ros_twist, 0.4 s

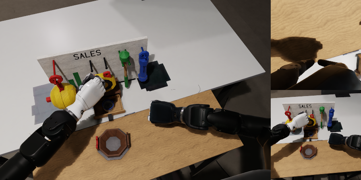R 449 -96 64, 20 1 -98, 27 96 6, 5, tips -30 93 168, -32 126 174, -32 98 117, -52 101 114, -69 103 109. L 594 112 209, 96 -5 -27, -2 -99 13, 25, tips -7 88 173, -7 135 184, 6 98 122, 25 101 123, 44 103 122. Camera 141 72 862, 48 -13 -87, -25 -97 0

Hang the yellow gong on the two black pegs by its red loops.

right_twist: {linear: {x: -0.002, y: -0.001, z: -0.005}, angular: {x: -0.05, y: -0.13, z: 0.12}}
right_gripper: {position: 0.003}
right_thumb: {thumb_x: 0.000, thumb_y: 0.000, thumb_z: 0.000}
right_index: {index_x: 0.000, index_y: 0.000, index_z: 0.000}
right_middle: {middle_x: 0.000, middle_y: 0.000, middle_z: 0.000}
right_ring: {ring_x: 0.000, ring_y: 0.000, ring_z: 0.000}
right_little: {little_x: 0.000, little_y: 0.000, little_z: 0.000}
left_twist: {linear: {x: 0.025, y: 0.003, z: -0.006}, angular: {x: 0.02, y: -0.01, z: 0.02}}
left_gripper: {position: 0.000}
left_thumb: {thumb_x: 0.000, thumb_y: 0.000, thumb_z: 0.000}
left_index: {index_x: 0.000, index_y: 0.000, index_z: 0.000}
left_middle: {middle_x: 0.000, middle_y: 0.000, middle_z: 0.000}
left_ring: {ring_x: 0.000, ring_y: 0.000, ring_z: 0.000}
left_little: {little_x: 0.000, little_y: 0.000, little_z: 0.000}
